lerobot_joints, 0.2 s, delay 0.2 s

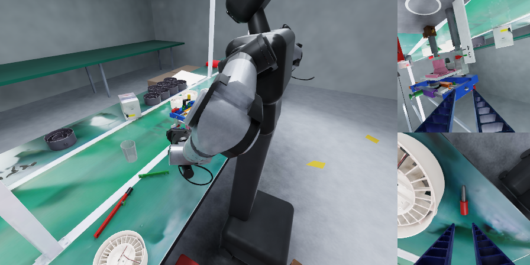R joints 28 -65 -22 -73 -89 69 6, 121 -609 62, 8 6 -99, -68 73 -1, 29. L joints 29 81 -26 -120 -151 34 91, 264 210 192, 66 -69 -29, 75 64 18, 28. Camera -163 769 644, 41 -72 -56, -87 -50 0
{"right_j1.pos": 27.8, "right_j2.pos": -65.4, "right_j3.pos": -22.2, "right_j4.pos": -72.6, "right_j5.pos": -88.8, "right_j6.pos": 69.0, "right_j7.pos": 5.9, "right_grip.pos": 28, "left_j1.pos": 29.0, "left_j2.pos": 80.8, "left_j3.pos": -25.8, "left_j4.pos": -119.6, "left_j5.pos": -151.3, "left_j6.pos": 33.6, "left_j7.pos": 90.9, "left_grip.pos": 27}

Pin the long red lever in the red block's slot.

{"right_j1.pos": 23.5, "right_j2.pos": -63.1, "right_j3.pos": -19.4, "right_j4.pos": -66.1, "right_j5.pos": -89.3, "right_j6.pos": 68.2, "right_j7.pos": 0.6, "right_grip.pos": 28, "left_j1.pos": 29.0, "left_j2.pos": 80.8, "left_j3.pos": -25.8, "left_j4.pos": -119.6, "left_j5.pos": -151.3, "left_j6.pos": 33.6, "left_j7.pos": 90.9, "left_grip.pos": 26}
